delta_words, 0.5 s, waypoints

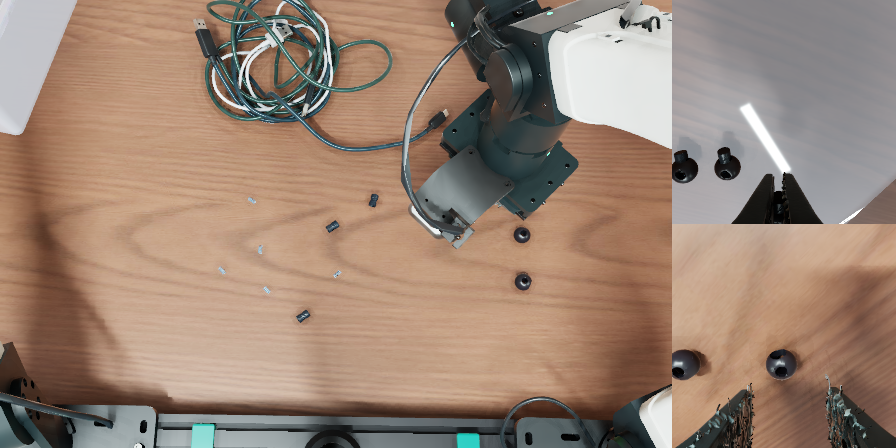R 141 645 256, -3 100 1, -71 -3 70, 34. L -398 629 468, 2 100 -3, 96 -1 28, 6. Camera 685, -1 95 32, 100 1 0

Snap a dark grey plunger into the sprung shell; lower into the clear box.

R right 2 down 8 near 4 tipnear 1 ccw 2 tipright 2 open 1 L left 12 down 12 away 8 tipaway 1 ccw 2 tipleft 1 close 6
